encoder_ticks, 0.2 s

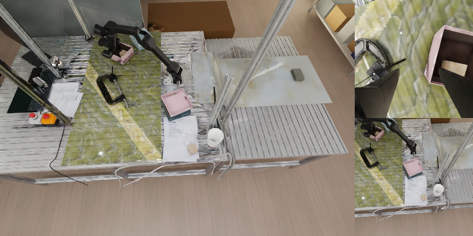R joints -109 134 129 -69 -1 -3, 490 -163 128, 26 -7 -96, -28 -96 0, 68. Camera 2 865 1084, 0 -45 -89, -100 0 0
811,3572,3510,1265,2038,2019,68

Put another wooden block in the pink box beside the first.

922,3564,3482,1296,2025,2002,68
